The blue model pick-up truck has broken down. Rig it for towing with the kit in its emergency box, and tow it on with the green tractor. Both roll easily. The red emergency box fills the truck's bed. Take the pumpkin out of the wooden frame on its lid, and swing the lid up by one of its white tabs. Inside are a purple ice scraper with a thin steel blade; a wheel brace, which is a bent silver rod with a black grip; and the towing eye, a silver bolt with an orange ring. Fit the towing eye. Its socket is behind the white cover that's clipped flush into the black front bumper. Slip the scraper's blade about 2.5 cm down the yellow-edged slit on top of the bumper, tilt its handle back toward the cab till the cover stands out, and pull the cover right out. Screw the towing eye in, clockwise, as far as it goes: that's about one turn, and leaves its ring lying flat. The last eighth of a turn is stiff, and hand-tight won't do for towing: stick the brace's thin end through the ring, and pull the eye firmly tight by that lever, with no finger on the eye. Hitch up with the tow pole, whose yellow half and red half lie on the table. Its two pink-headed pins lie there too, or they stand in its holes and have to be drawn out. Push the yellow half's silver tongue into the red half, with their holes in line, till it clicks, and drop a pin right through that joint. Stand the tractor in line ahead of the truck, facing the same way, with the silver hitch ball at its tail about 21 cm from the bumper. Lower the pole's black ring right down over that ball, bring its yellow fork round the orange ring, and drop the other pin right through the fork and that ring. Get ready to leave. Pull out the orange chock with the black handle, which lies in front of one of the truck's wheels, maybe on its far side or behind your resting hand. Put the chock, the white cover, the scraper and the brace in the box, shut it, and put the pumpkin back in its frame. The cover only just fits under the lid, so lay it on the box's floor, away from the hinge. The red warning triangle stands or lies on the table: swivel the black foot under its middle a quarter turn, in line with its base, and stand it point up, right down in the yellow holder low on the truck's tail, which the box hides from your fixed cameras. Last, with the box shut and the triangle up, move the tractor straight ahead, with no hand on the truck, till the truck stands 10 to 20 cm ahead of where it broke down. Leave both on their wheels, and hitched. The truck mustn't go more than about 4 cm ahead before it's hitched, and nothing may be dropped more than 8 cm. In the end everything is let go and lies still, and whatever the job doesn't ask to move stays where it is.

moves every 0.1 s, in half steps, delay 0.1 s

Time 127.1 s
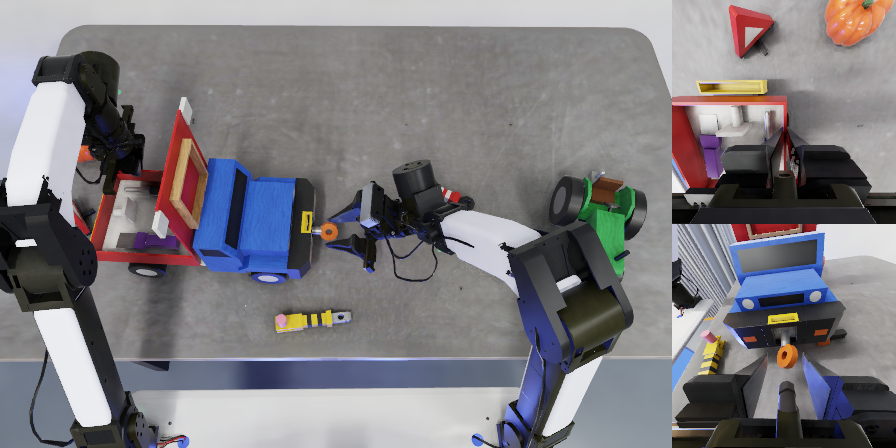C566 R496697332413550504506503600046 L411687357501600501504499600004

R504498505603444493500
R502500504603444493500
R502500504603442493500
R503500502603444493500
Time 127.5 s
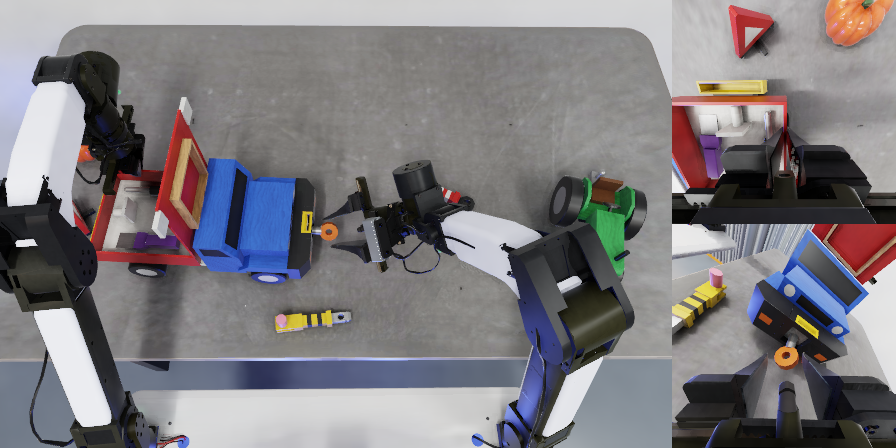C566 R496697332413550504471443577046 L412687357501600501504499600004

R503500502603444493500
R503500502601444492500
R503500502601444492500
R503500502601444492500
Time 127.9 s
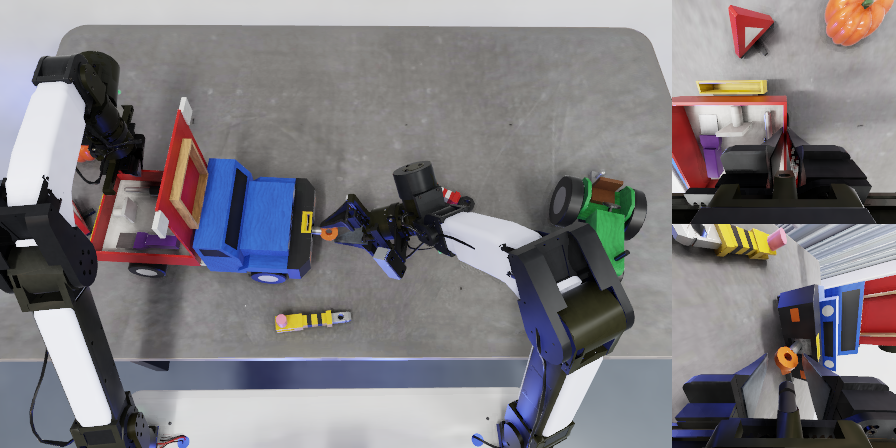C566 R496696333413550504451414514046 L412687357501600501504499600004

R503500502601442492500
R503502502564464494472
R503502502527486496472
R506502502507498497485
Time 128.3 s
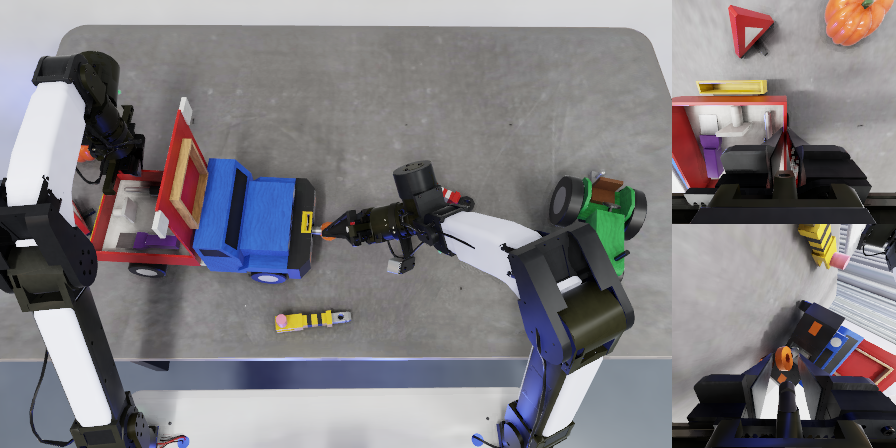C566 R496696333414550504453423457027 L412687357501600501504499600004

R504502501
R504504501
R504504501
R504502501458526501500
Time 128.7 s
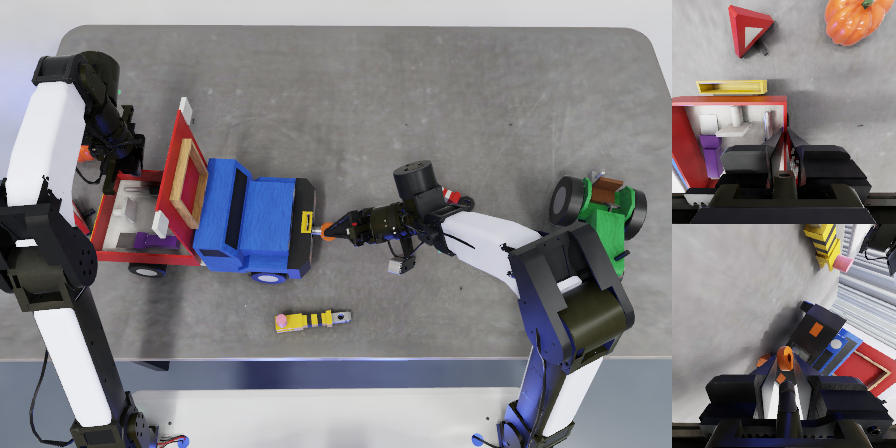C566 R496696333414551504453424454020 L412687357501600501504499600004

R504502501417550503500
R503502502393564506500
R502504504386568506500
R502502504386568506500
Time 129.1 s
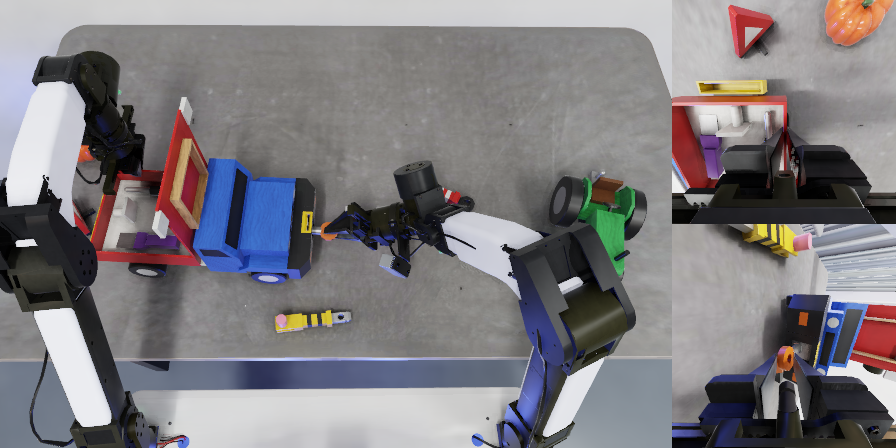C566 R496696333414550504450414509020 L412687357501600501504499600004

R501502503386568506500
R501502503386566506500
R501502503387568505500
R501502503389568506500
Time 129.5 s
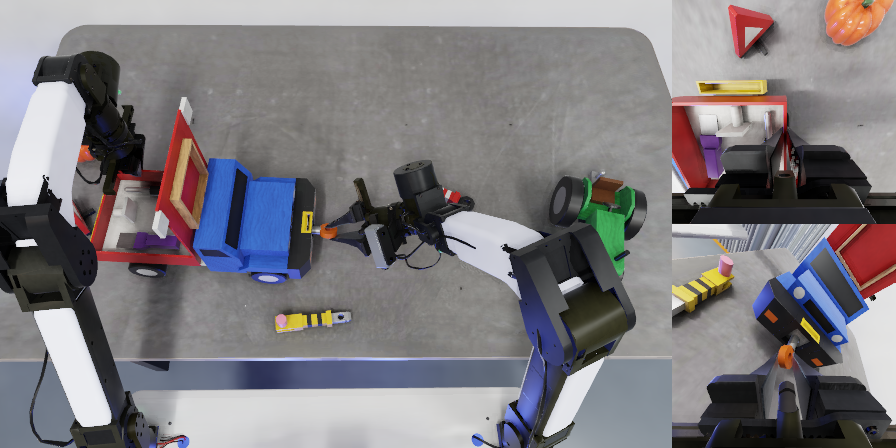C566 R496696332413550504472445579019 L412687357501600501504499600004

R502504504387568505500
R502504504387568505500
R502506504387568505500
R502506504387568505500
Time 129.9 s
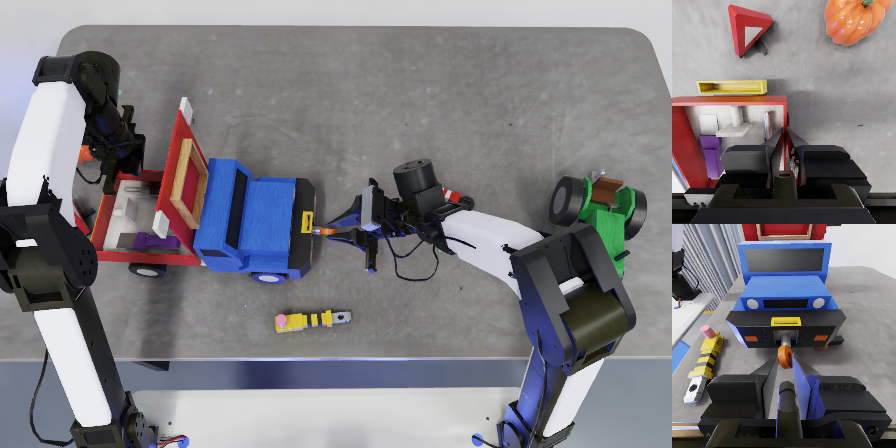C566 R496695332413549504512511599019 L412687357501600501504499600004

R504508505387568505500
R503508502386568506500
R502506501386566506500
R501504503428542503500
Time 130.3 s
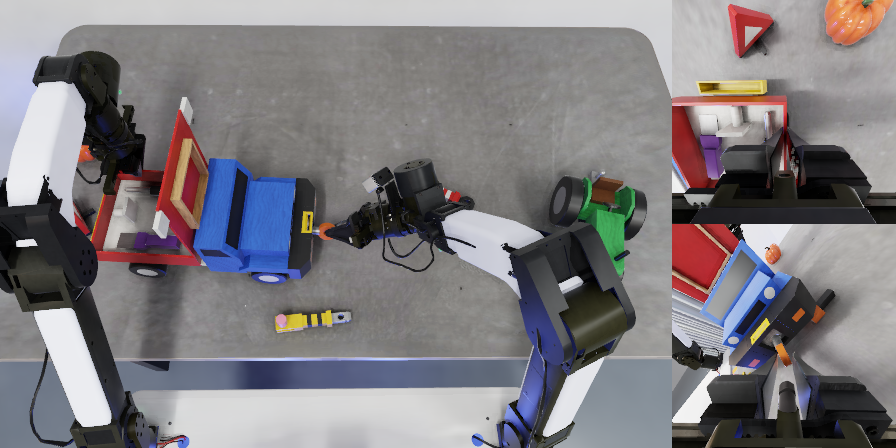C566 R496695332413550506544571555020 L412687357501600501504499600004

R501504503468520501500
R501504503491508499500
R501504503
R501504503
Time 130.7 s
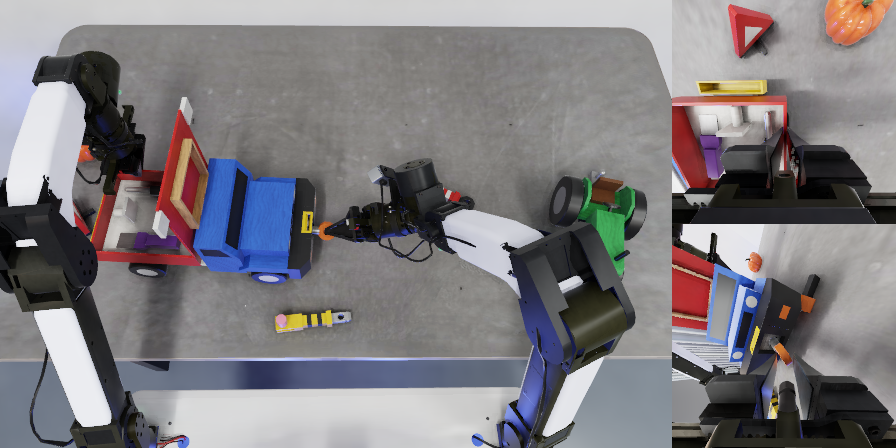C566 R496695332413550505549581533021 L412687357501600501504499600004

R501504503
R501504503
R501504503
R501504503
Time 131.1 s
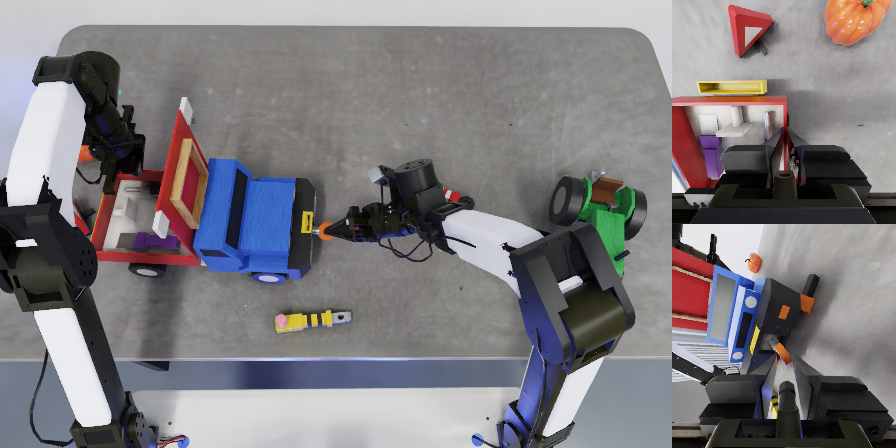C566 R496695332413550505549581532021 L412687357501600501504499600004

R502504504
R502504504
R502504504
R502504504
R503504502
R502502504
R502502501
hold
R519492500508496498512 L503500499500500500521
R536484500518490498512 L501500498500500500521
